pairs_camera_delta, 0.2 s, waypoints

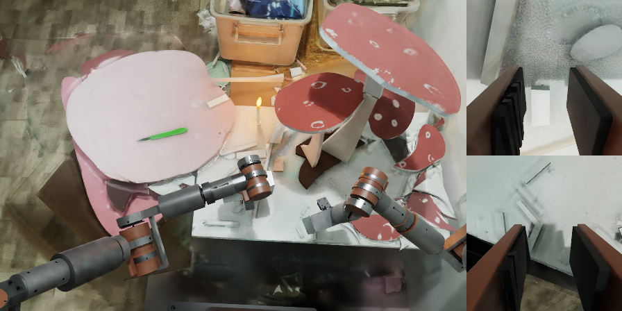R 253 181 1146, -6 24 97, 93 -33 14, 26. L 39 130 1233, 0 40 92, -98 17 -7, 23. Camera 1201, -1 -43 -90

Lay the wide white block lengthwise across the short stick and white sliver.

R: position x=+0 y=-3 z=+0 rotation rx=+0.2 ry=+0.3 rz=+0.4 grip=-1 | L: position x=+6 y=-27 z=-16 rotation rx=-3.2 ry=-0.9 rz=-12.6 grip=+20
